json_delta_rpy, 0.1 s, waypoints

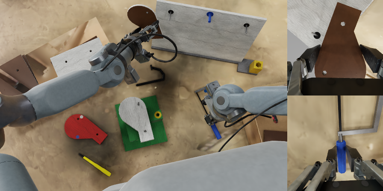R 217 -255 16, -12 -3 -99, 19 -98 0, 18. L 581 -73 225, 65 -56 -51, 16 76 -63, 76. Camera 112 45 1191, 22 -5 -97, -21 -98 0

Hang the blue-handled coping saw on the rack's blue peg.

{"right": {"position": {"x": -0.2, "y": 0.7, "z": 0.0}, "rotation": {"roll": 0.2, "pitch": -0.1, "yaw": -0.3}, "grip": 0.00}, "left": {"position": {"x": -16.9, "y": -29.4, "z": -16.6}, "rotation": {"roll": 0.0, "pitch": 0.1, "yaw": -0.3}, "grip": 0.36}}
